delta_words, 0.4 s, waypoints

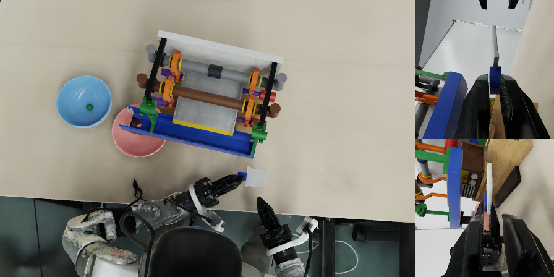R 113 843 83, -35 12 93, 24 97 -4, 17. L 70 856 133, 91 -21 36, 24 97 -3, 10. Camera 940, 0 97 26, 100 0 0

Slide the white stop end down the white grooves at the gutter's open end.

R right 7 up 3 near 19 tipaway 0 open 1 L left 23 up 13 away 4 tipaway 1 cw 2 tipleft 4 close 10
